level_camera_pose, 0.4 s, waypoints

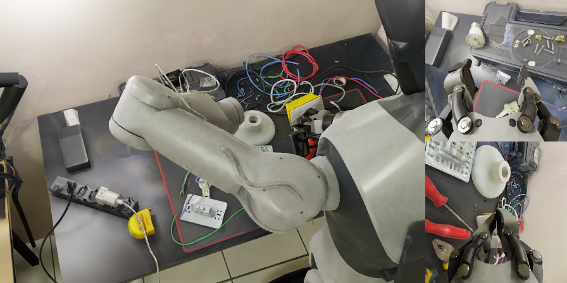R 232 1015 761, -64 60 49, -26 -76 59, 0. L -132 1003 801, -61 57 56, 76 20 62, 71. Camera 1119, 0 82 57, 100 0 0
R558754440436560549474424559000 L467751450439557556576520562071

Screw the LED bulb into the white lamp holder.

L452750448429531564570521568067
